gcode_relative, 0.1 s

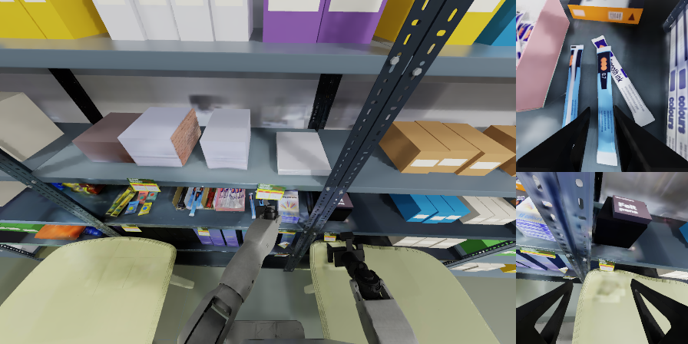R 413 -296 115, 79 -8 -61, 2 -99 16, 89. L 642 27 14, 64 15 -75, 13 -99 -9, 35. Base. Camera 157 60 842, 69 -1 -73, 0 -100 1

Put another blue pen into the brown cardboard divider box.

T1 G91 G1 X0.0 Y0.0 Z0.0 A0.0 B0.0 C0.0 S90.0
T2 G91 G1 X1.3 Y-1.1 Z0.0 A0.0 B-0.2 C0.0 S36.2
